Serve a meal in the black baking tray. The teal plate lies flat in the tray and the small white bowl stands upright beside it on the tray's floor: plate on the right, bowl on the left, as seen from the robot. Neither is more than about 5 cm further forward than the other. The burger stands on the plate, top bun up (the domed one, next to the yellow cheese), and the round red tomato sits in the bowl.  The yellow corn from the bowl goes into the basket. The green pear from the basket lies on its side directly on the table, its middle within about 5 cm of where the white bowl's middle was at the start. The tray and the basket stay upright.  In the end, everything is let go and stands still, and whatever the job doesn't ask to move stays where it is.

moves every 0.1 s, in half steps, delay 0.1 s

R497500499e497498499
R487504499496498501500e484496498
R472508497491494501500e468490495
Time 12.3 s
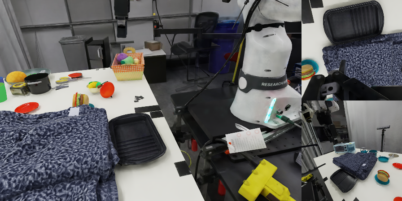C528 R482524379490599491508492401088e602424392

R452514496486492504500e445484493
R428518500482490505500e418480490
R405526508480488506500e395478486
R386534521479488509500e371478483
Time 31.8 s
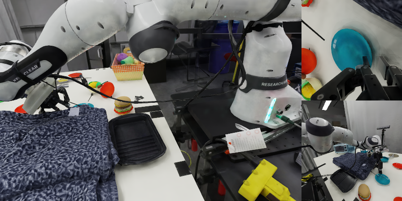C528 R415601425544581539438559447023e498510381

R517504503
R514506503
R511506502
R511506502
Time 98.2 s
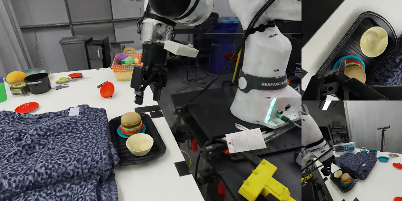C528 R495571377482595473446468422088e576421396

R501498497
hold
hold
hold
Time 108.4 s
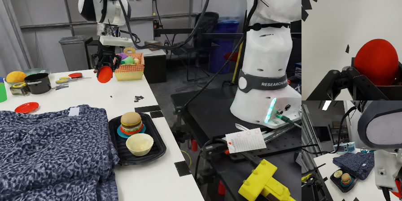C528 R447578456482597486421477443058e526442402

R546480428509490499490
R547484430509490499490
R552486422509488499490
R543486438508490502490
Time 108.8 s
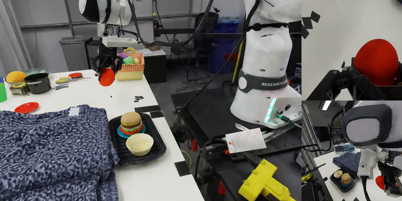C528 R452577445485598488425480437058e531437397

R542486433508490502490
R544484430508488502490
R548484420509486499490
R539484436507490500490
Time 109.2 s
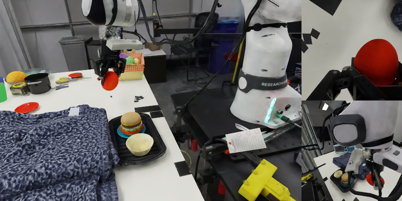C528 R457577434487599489429484431058e535433393

R538484431508490502490
R540484430508490502490
R545486424508488502490
R537486439506490501490
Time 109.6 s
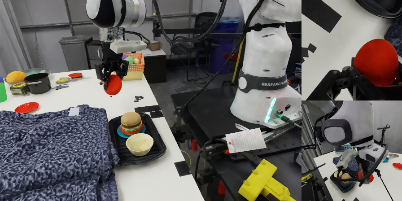C528 R462577423490599492434487426058e540430390

R538486434506490501490
R538484434506490501490
R541486425507488503490
R534486439505490504490
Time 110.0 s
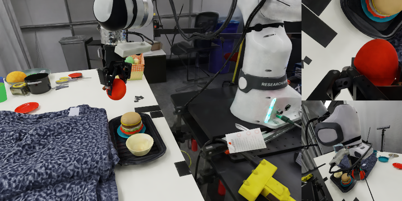C528 R467577412493600493439490421058e545428388

R535486433505490504490
R535486431504488502490
R539486421506488501490
R532486436504490502490
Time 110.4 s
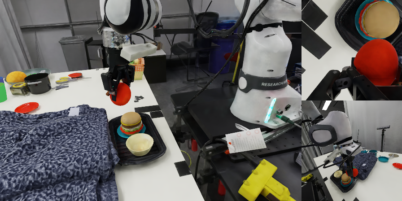C528 R473577402495600495445494417058e550426386

R531486431502490503490
R533488427502488503490
R537488418504488502490
R529488432502490503490
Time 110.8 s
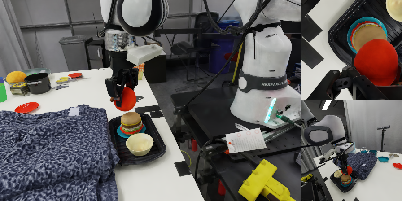C528 R478577391498600498451497413058e554424385

R529490428502490503490
R530490427501488502490
R534492417501486502490
R529492432499490503490
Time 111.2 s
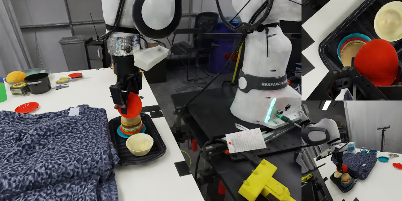C528 R482577380499600499458499409058e557423384

R531504431500490500490
R531516431500490500490
R530524427502488499490
R522544442501492502490
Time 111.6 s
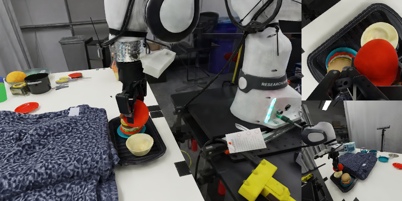C528 R488578370501600500464500407058e557423382

R512562461
R502572482
R497574492
R493562500
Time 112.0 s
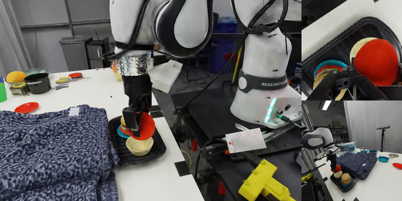C528 R490584365501600500466500406058e553425378

R487550502
R482534505
R479522504
R479514504
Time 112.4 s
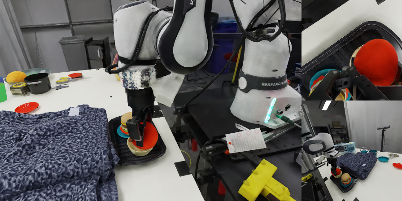C528 R491592364502600501466501406058e545428374

R481508503
R482504502
R485504503
R485504503
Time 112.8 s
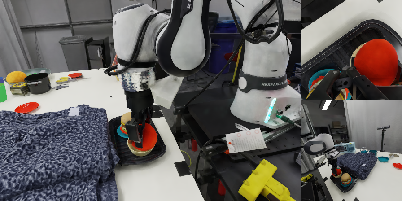C528 R491592364501600501466501406058e544429373

R488504503
R491504504500498500522
R494502502500498500522
R497502499500500500522
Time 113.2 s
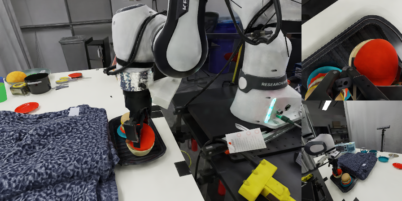C528 R489593365500600500466500406061e543430373

R502500499500500500516
R502498499500500500507
hold
hold
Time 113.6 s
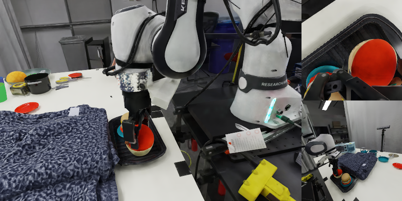C528 R489593365500600500466500406080e543430373

hold
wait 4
R503478501
R503458501
R503422501
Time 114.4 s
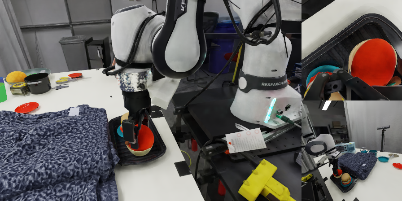C528 R488592365499600500466500406079e545429374

R511390498
R516370494
R521358496
R525376498498504497490
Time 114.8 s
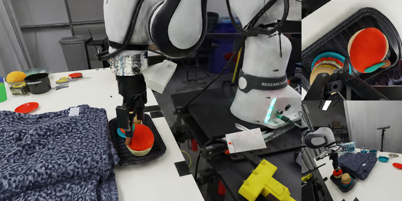C528 R486578365499600501467501405079e556424380

R527398501499504498490
R527436504499504498493
R524468508
R522488512
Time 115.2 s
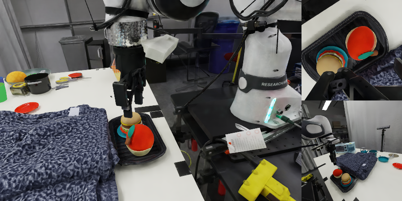C528 R487565363499600498467498406069e569421387

R519498514505502497500
R516500513505502497500
R513498513505502497500
R511498509
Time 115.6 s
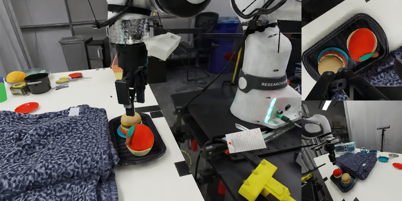C528 R488566364500600500467499406069e571421388

R507496507
R504496502
hold
hold
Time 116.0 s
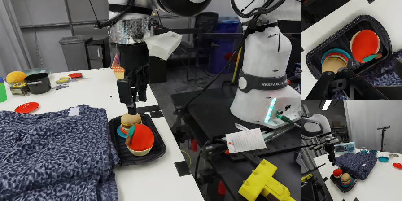C528 R489565365500600500466500406069e572420389

hold
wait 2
R495502503e496500498
R484500513499502498500e488500496
R468498528e478502493
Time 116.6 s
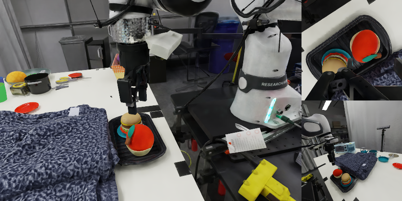C528 R489565365500600500466500406069e572420389

R447498547499502496500e463504488
R426496569498502494500e446506483
R406500589499502491500e425510478
R390504612499504491500e406516474
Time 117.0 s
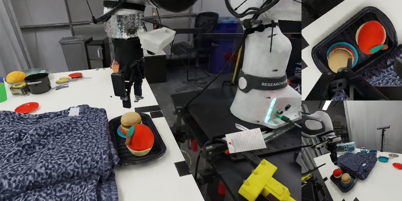C528 R483563374501600500463500407069e569421389

R380508633499502491500e388522473
R375512655497502492500e375530475
R376516679496500491500e365538482
R379518701497500492500e356546490
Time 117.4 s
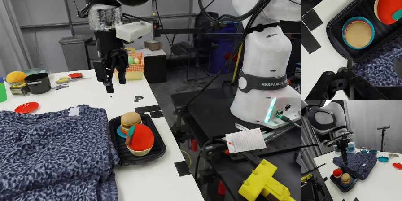C528 R469561396503600498460500408069e559423389

R385518721497498492500e352556502
R395520736497494495500e350568513
R406520748496490498500e349578526
R420520758497488499500e352588538
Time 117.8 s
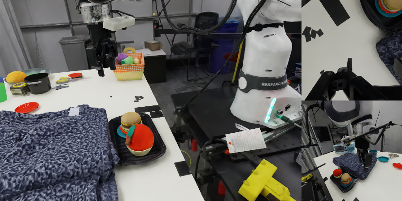C528 R457560431505600496459499409069e544429392

R435522762498484501500e359598551
R449522762499478503500e368606562
R462524756502474503500e377614572
R474524749503470505500e390622581
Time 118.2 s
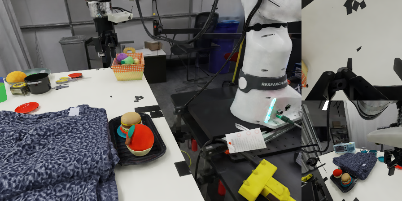C528 R455559471503600496464497407069e530438400

R482526736503466505500e402626587
R489528721505462504500e417630592
R495532705505458504500e428634594
R496536685505454504500e442634594
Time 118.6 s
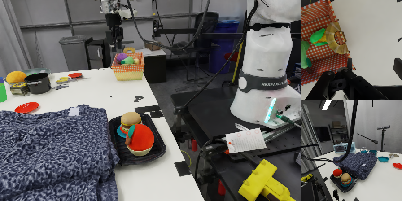C528 R460558505501600498477498403069e521451412

R499542664504452502500e455632590
R497546644506452501500e467628587
R496548623504454499500e477620580
R491550602503456501500e484612573
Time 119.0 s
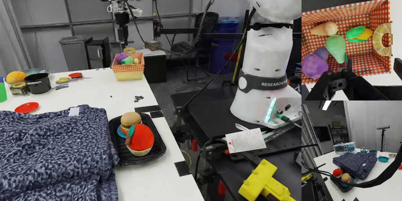C528 R466560527501600499495499400069e518463423

R488548583503458501500e490604564
R484546566501462502500e493592555
R480544549501468502500e496578544
R473538532501476502500e495564532
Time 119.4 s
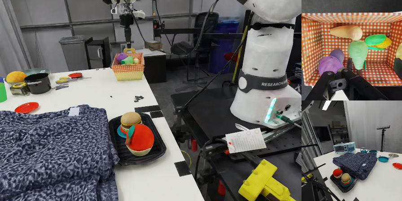C528 R470563537501600499508499400069e517472430

R469532518501482502500e496550522
R467528508501486502500
R465526502501488504500
R467524501501488504500
